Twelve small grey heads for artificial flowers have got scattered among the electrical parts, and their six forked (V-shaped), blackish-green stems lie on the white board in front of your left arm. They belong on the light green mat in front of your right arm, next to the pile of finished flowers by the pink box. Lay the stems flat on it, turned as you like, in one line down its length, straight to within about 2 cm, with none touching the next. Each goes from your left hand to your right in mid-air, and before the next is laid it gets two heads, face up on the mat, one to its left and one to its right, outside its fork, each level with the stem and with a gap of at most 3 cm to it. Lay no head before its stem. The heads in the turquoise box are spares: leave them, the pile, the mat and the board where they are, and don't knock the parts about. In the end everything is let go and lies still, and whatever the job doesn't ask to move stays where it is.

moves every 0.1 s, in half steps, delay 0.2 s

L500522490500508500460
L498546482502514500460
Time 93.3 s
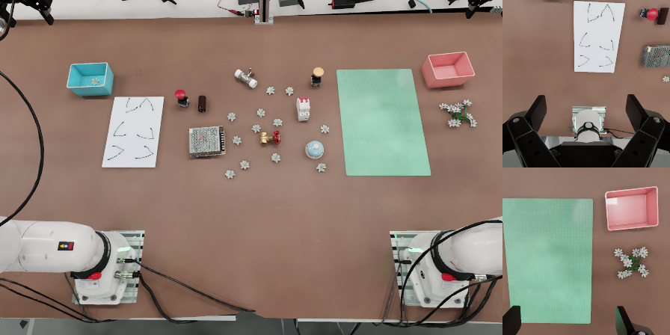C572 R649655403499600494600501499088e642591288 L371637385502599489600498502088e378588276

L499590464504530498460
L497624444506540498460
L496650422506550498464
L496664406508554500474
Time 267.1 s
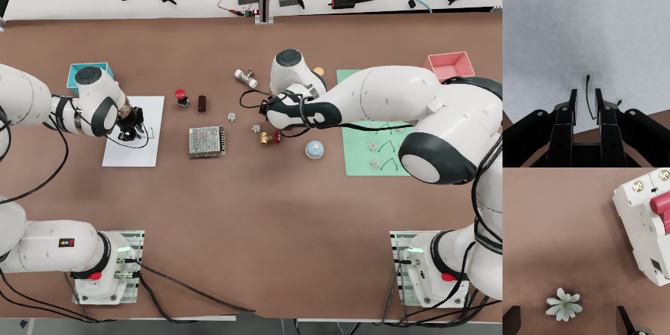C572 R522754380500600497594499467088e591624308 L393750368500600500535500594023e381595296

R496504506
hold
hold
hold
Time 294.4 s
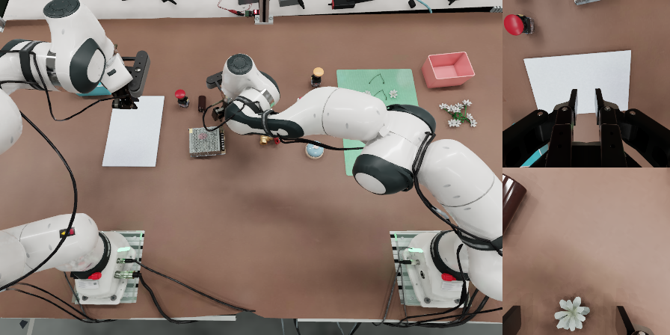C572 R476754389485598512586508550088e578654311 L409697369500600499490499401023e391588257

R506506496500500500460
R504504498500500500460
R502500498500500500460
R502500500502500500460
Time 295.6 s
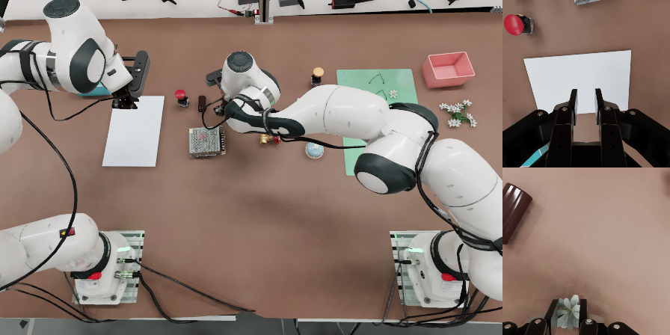C572 R476748390483598513586508550023e579650311 L409697369500600499490499401023e391588257

R672394520496492494490
R696432518494490494490
R704470516494490496490
R700494516494490500490
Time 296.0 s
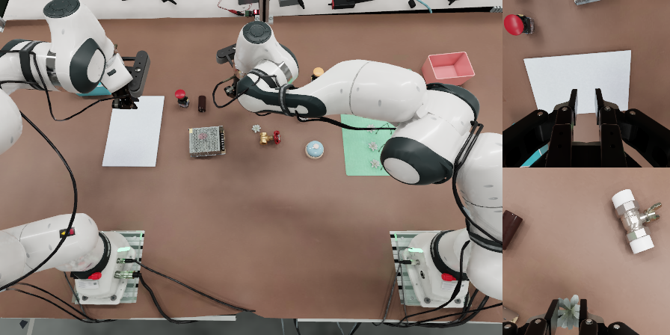C572 R491728396484598514586507550023e588631311 L409697369500600499490499401023e391588257

R694504516494490502490
R688506516494490504490
R684500520496490506490
R680496522496490506490
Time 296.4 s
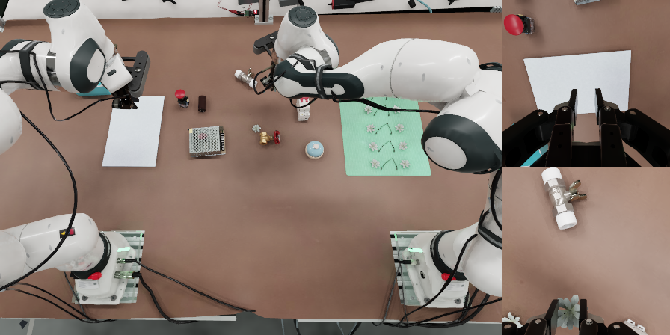C572 R521728403487598513585504553023e602617311 L409697369500600499490499401023e391588257

R679494526498492506490
R677492528498492506490
R675492530498492506490
R673492532498492506490
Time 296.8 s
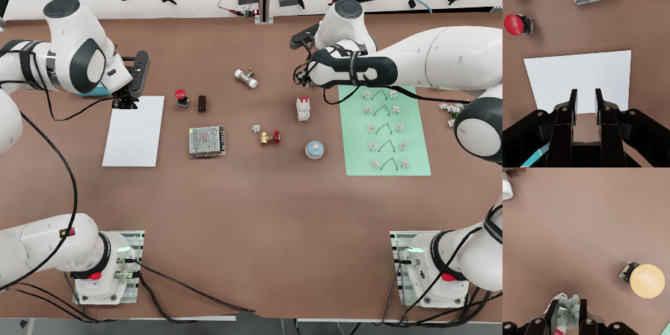C572 R549730409487599511583505556023e613611311 L409697369500600499490499401023e391588257

R671492534500492508490
R669494536500492508490
R669494538500492508490
R667494540500492508490
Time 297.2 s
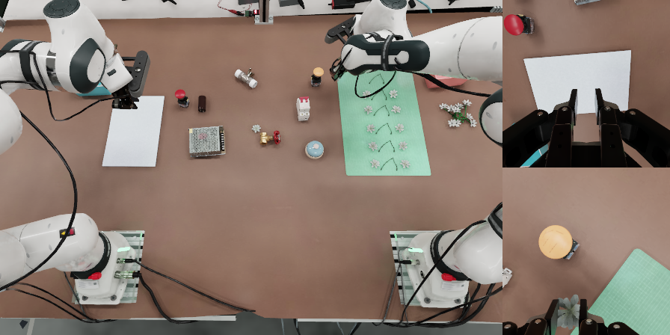C572 R577731415487599510581505559023e623607312 L409697369500600499490499401023e391588257

R665498539500492506490
R665502539500492506490
R659524539498492506490
R655546543498494508490
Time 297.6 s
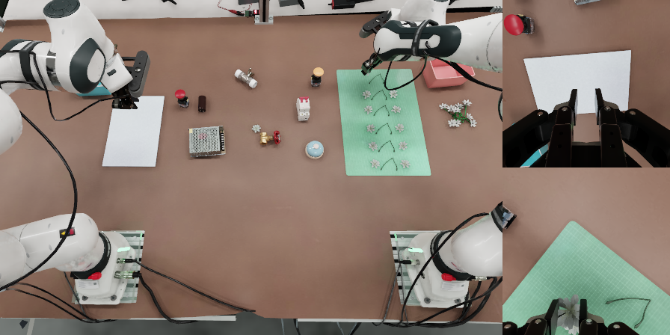C572 R605732421486599510579505561023e632607314 L409697369500600499490499401023e391588257

R625576543498494508490
R595600546500494506490
R551598543500496506490
R519588540502498506490
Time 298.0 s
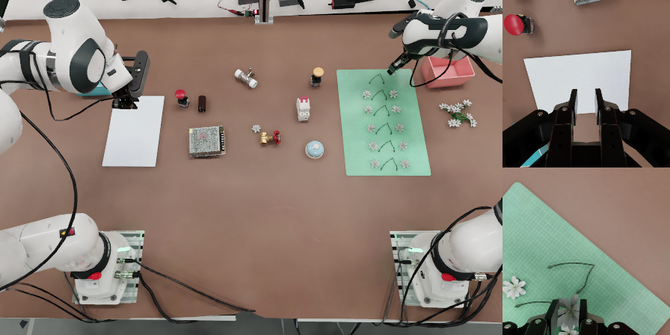C572 R629738424486599509577506563023e640610318 L409697369500600499490499401023e391588257

R501564536502498506490
R495542534504498506490
R495522532504498506490
R497512530504498506490
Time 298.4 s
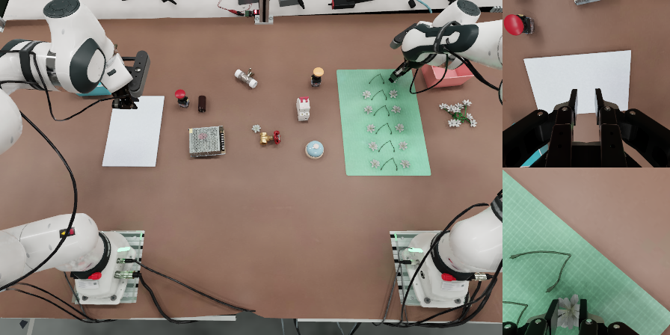C572 R634751425486599507577507563023e642617324 L409697369500600499490499401023e391588257

R497506526504498506490
R497504526504498506490
R497504524504498506490
R497504524504498506490
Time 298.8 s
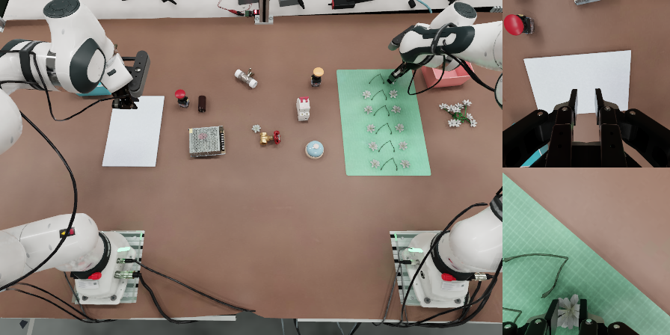C572 R634753426486599507577507564023e642618326 L409697369500600499490499401023e391588257

R497504524504500506490
R497504524504500506490
R502504522
R504504516
R506504510
R506502504
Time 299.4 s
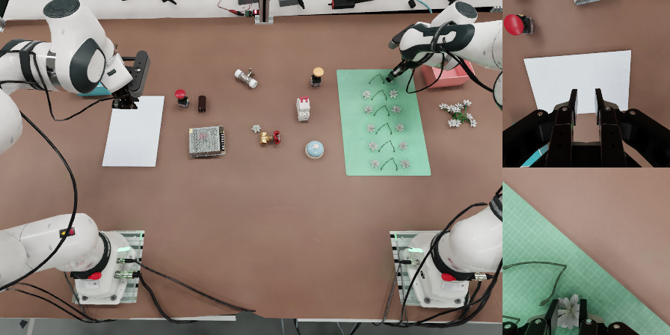C572 R633753428483598509576507564023e642619327 L409697369500600499490499401023e391588257

R504498498
R502496496
R500496496
R500496496
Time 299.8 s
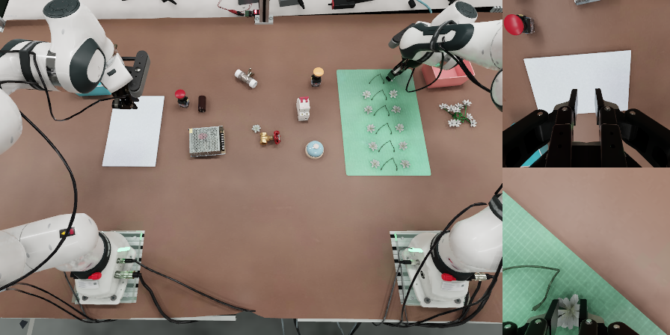C572 R634754430483598509576507564023e643621328 L409697369500600499490499401023e391588257

R500496496
R500496496
R500496496
R500496496
R498496496
R498494496500500500540
R498494496500500500540
R492472492500498500540
R488450490500498500540
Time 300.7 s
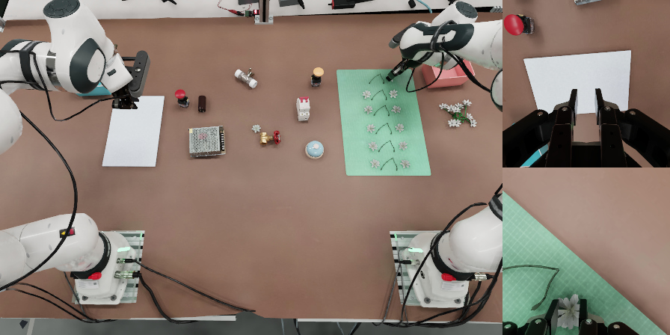C572 R634754430483598509577507564027e643620327 L409697369500600499490499401023e392588257

R453422475498498498540
R417406458498496496532
R377412435496496494520
R354428419496498490507
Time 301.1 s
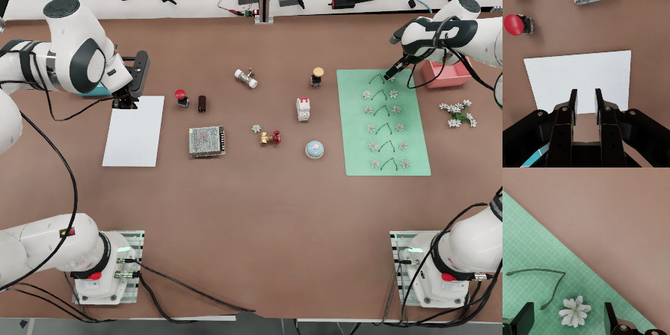C572 R631748430482598509575508565074e641618325 L409697369500600499490499401023e392588257

R346452409494498488500
R348470407494498486500
R354480411496498486500
R358484415496498486500
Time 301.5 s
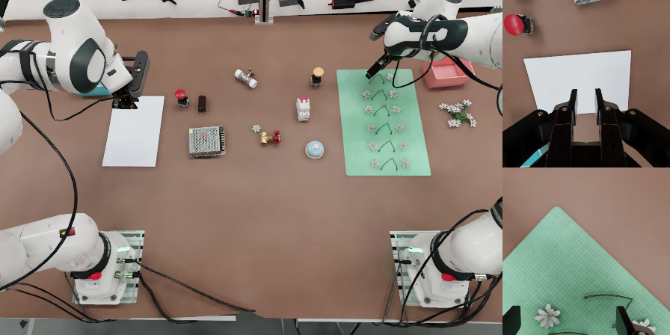C572 R607736422483598507573508568088e633610317 L409697369500600499490499401023e392588257

R358484419498498486500
R356482423498498488500
R354482423498498488500
R354480425498498488500
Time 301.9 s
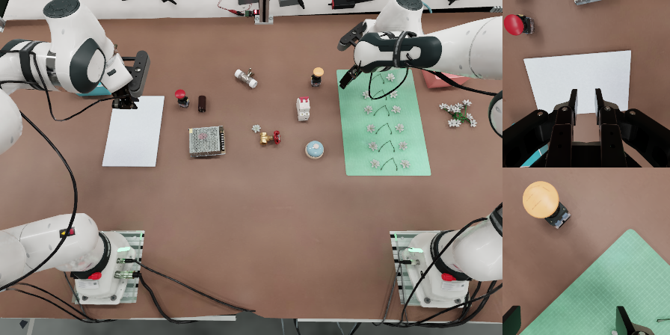C572 R582734410487599504571506570088e625606311 L409697369500600499490499401023e392588257

R351478429498498488500
R349478435500498488500
R347478441500498488500
R345482445500498488500
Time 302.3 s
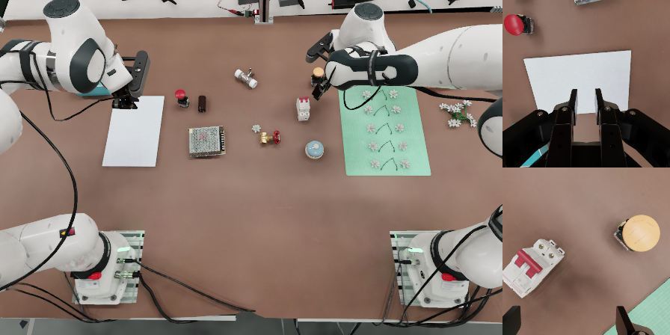C572 R558731397490600502569505573088e617606307 L409697369500600499490499401023e392588257

R341490451500498488500
R337500455500500488500
R335524459500500488500
R333546462500500490500
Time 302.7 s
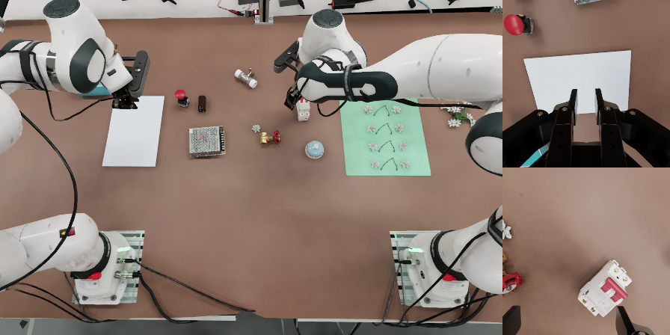C572 R534725385494600500566504575088e609607304 L409697369500600499490499401023e392588257

R351590471500500490500
R368626479502500490500
R406642496502502492500
R436644509504504494500
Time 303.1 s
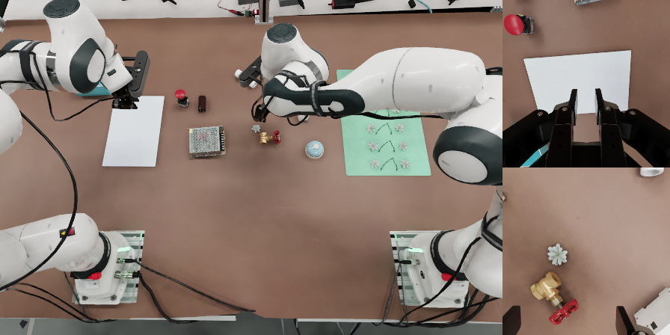C572 R511729375498600498564503577088e598615305 L409697369500600499490499401023e392588257

R462618521504506496500
R475590525506506498500
R483560526508506498500
R485540524508506500500
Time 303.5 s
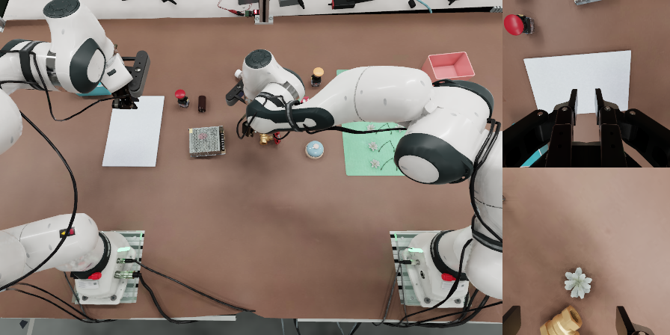C572 R503748372501600496563503578088e589628309 L409697369500600499490499401023e392588257

R488526520508504500500
R490518520508504500500
R492516518508504498500
R492516518508504498500
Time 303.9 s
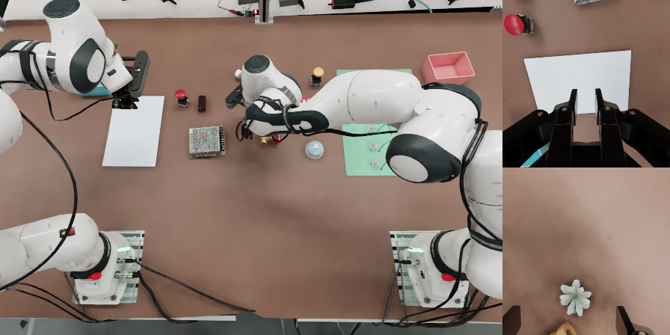C572 R502753372500600496563503578088e588632311 L409697369500600499490499401023e392588257

R492516516508504498500
R492516514506504500500
R492514508
R492508502
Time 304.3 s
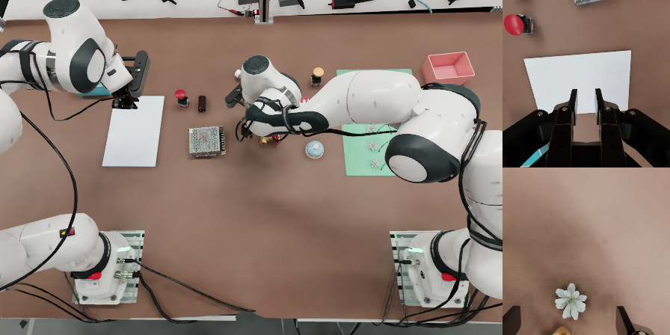C572 R502754374501600499564500577088e587632311 L409697369500600499490499401023e392588257

R494502498
R496496496
R498494496
R502496498
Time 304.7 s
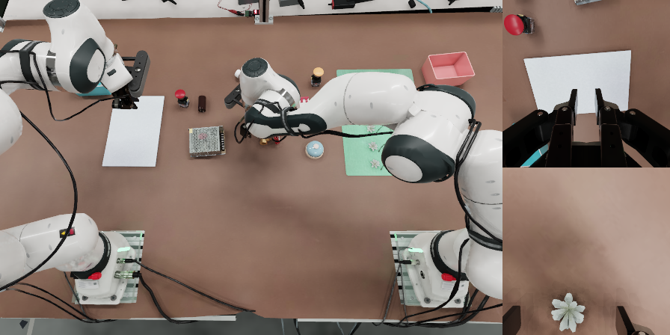C572 R501756375501600500565500576088e587634312 L409697369500600499490499401023e392588257

R504496498
R504498498
R504498498
R504498498
R504498498
R504498498
R504498498500500498460
R502500498500500498460
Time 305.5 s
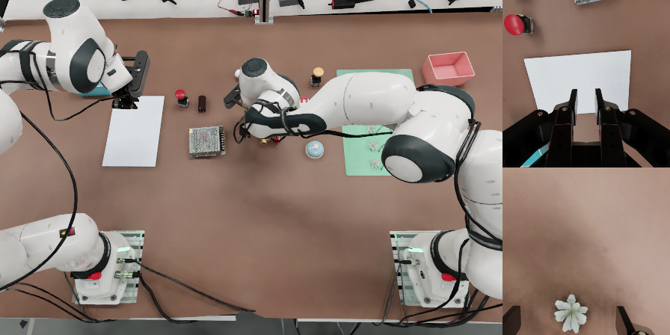C572 R500755375500600500565500576088e587634312 L409697369500600499490499401023e392588257

R504500498500500498460
R504498498498500500460
R504498498498500500460
R504498498498500500460
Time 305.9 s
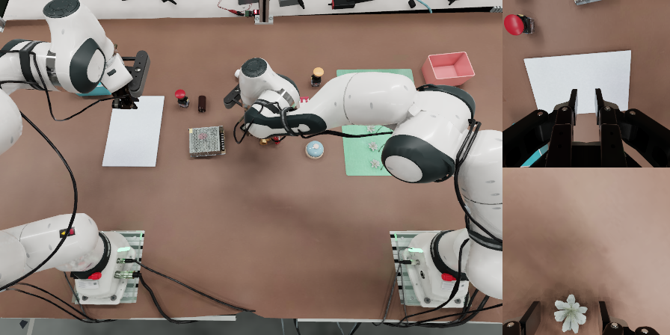C572 R500755375500600500564500576052e587634312 L409697369500600499490499401023e392588257

R504498498498500500463
R504498498498500500475
R502476508498500500476
R500452520500500500476
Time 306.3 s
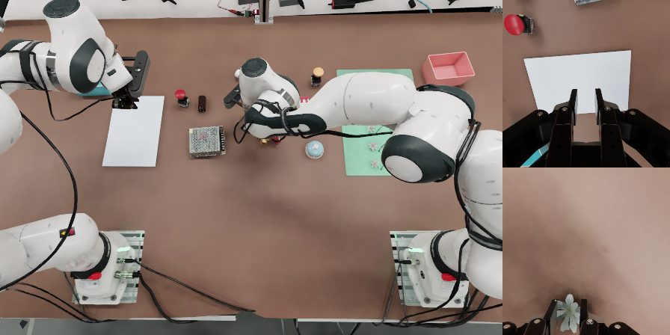C572 R500755375501600500564500576024e587634312 L409697369500600499490499401023e392588257

R507410546
R513374568
R544360587
R570362597
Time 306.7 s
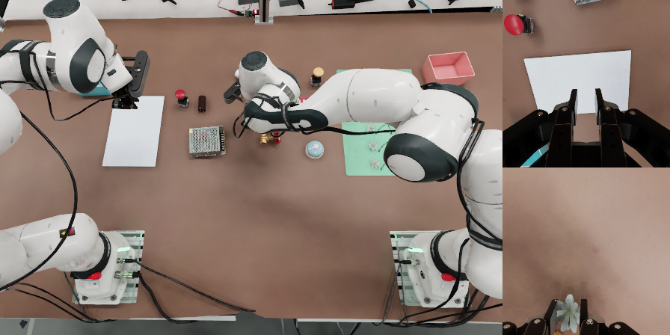C572 R501749378501600500565499576024e588632312 L409697369500600499490499401023e392588257

R608396596
R634430589496496502490
R652470573496496502490
R665498555494494504490
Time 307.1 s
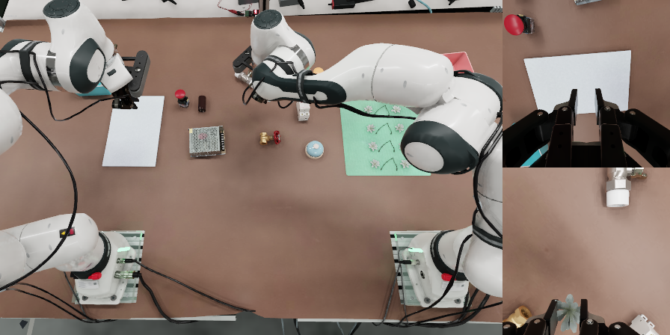C572 R513729394502600502566497575024e595626314 L409697369500600499490499401023e392588257

R671512544496494504490
R671514542498494506490
R671512542498496506490
R669508542500496506490
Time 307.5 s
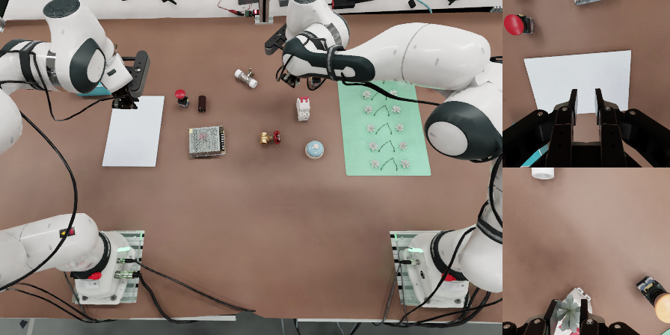C572 R539727406504600500566497575024e606620317 L409697369500600499490499401023e392588257

R667506546500496508490
R665506547500496508490
R663512549500496508490
R661516551502496508490
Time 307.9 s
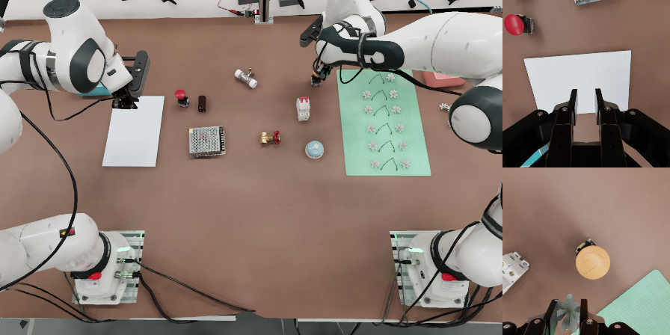C572 R566729415504600499566498575024e616616318 L409697369500600499490499401023e392588257

R653538551502496508490
R647558551502496508490
R615584542502496506490
R583608540504496506490
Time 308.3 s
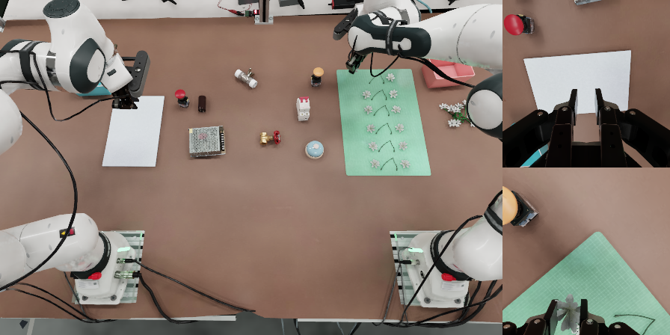C572 R593732423504600498566499575024e624615321 L409697369500600499490499401023e392588257

R541608531504496506490
R512600522502496506490
R496574518502494506490
R490550520504494506490
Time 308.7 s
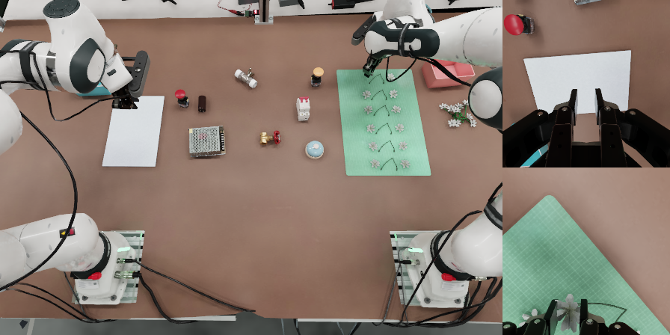C572 R609745426503600498566499575024e629619325 L409697369500600499490499401023e392588257

R489530524504496506490
R489520524504496506490
R489514524504496506490
R489512524504496506490
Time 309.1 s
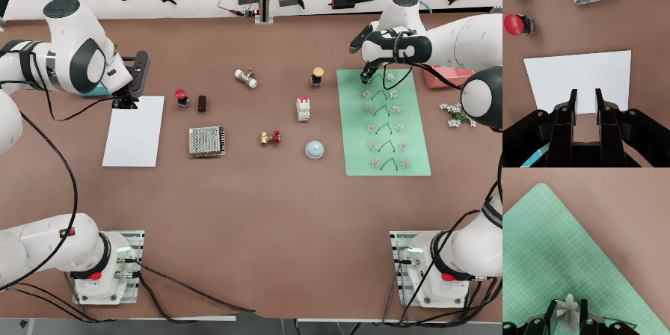C572 R609753426503600498566500575024e629623328 L409697369500600499490499401023e392588257

R489512524504496506490
R489512524504496506490
R489512524504496506490
R490512522504496506490
R494512520504498504490
R498510514
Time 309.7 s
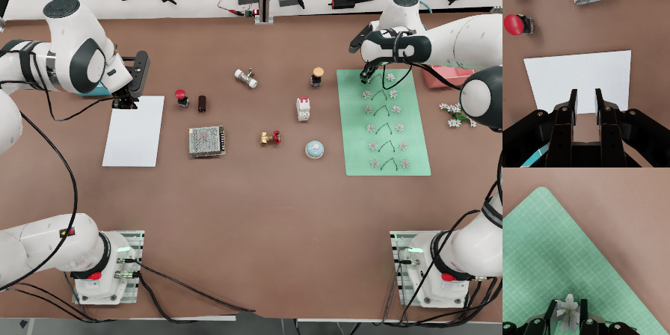C572 R608753426502600498565500576024e629624329 L409697369500600499490499401023e392588257

R502504508
hold
R498496500
R498496498
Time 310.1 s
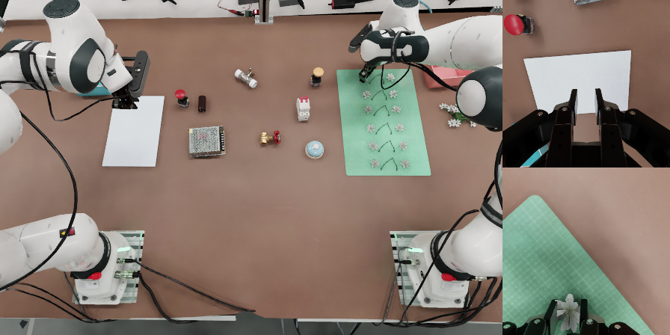C572 R608755429500600500565500576024e629626330 L409697369500600499490499401023e392588257

R498496496
R502496496
R502498496
R504498496
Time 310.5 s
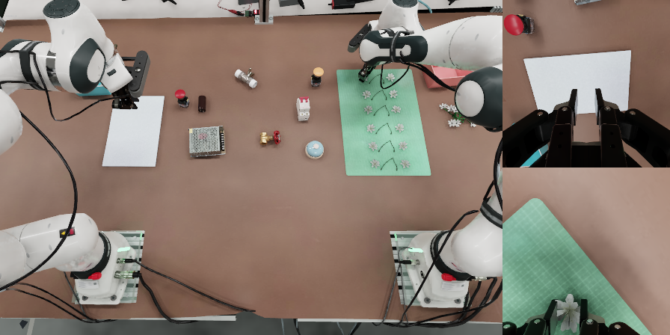C572 R607754429500600500565500576024e628626330 L409697369500600499490499401023e392588257

R502498496
R500498496
R500498496
R500498496
R500496496500500500540 L500500500500500500540
R500494496500500500540 L500500500500500500540
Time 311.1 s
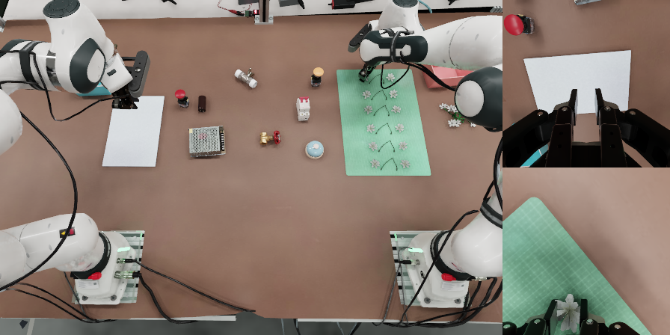C572 R608754429501600500565500576024e628626330 L409697369500600499490499401023e392588257

R500468496500500500540 L500500500500500500540
R500444494500500500540 L500500500500500500540
R510394486498500500540 L500500500500500500540
R519352474498500500531 L500500500500500500530
